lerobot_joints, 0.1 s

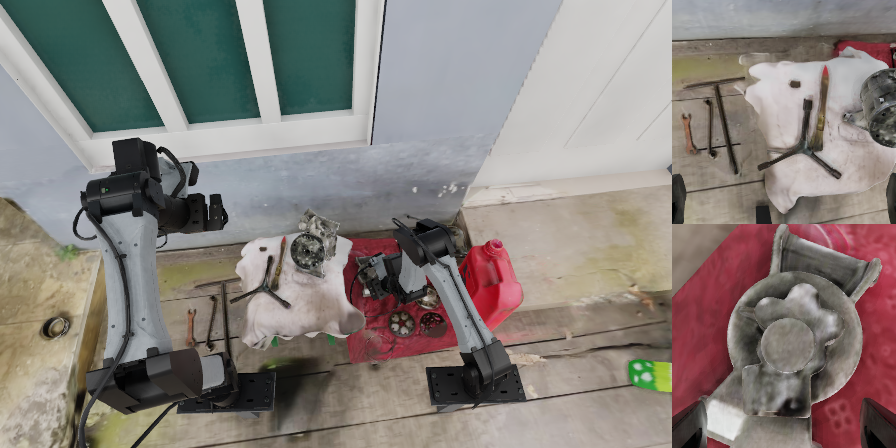R joints 21 164 60 49 -6 -7, 382 -116 -255, 51 30 -81, 50 -86 -1, 76. L joints 13 75 94 -83 14 7, 270 298 295, 45 -14 -88, 0 -99 16, 98. Camera -154 36 900, 56 -1 -83, -3 -100 -1
{"right_j1.pos": 20.7, "right_j2.pos": 163.9, "right_j3.pos": 60.3, "right_j4.pos": 49.2, "right_j5.pos": -5.9, "right_j6.pos": -7.3, "right_grip.pos": 77, "left_j1.pos": 12.6, "left_j2.pos": 75.4, "left_j3.pos": 93.9, "left_j4.pos": -83.4, "left_j5.pos": 13.7, "left_j6.pos": 7.1, "left_grip.pos": 100}

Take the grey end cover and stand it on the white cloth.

{"right_j1.pos": 21.0, "right_j2.pos": 165.7, "right_j3.pos": 62.8, "right_j4.pos": 48.0, "right_j5.pos": -5.9, "right_j6.pos": -7.0, "right_grip.pos": 71, "left_j1.pos": 12.6, "left_j2.pos": 75.4, "left_j3.pos": 93.9, "left_j4.pos": -83.4, "left_j5.pos": 13.7, "left_j6.pos": 7.1, "left_grip.pos": 100}
